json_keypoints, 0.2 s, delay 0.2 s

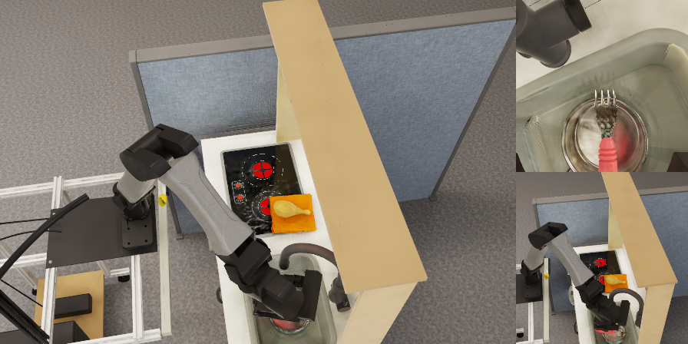R 291 -280 71, 47 0 -88, -37 -91 -20, 40. Camera 189 -686 1124, 9 58 -81, 99 -17 -1
{"arm": {"points": [234.1, -280.7, 177.4, 301.6, -253.4, 77.4, 279.5, -307.4, 65.5]}}

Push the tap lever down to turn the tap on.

{"arm": {"points": [252.1, -315.2, 232.1, 329.5, -298.4, 137.2, 288.5, -335.3, 115.7]}}
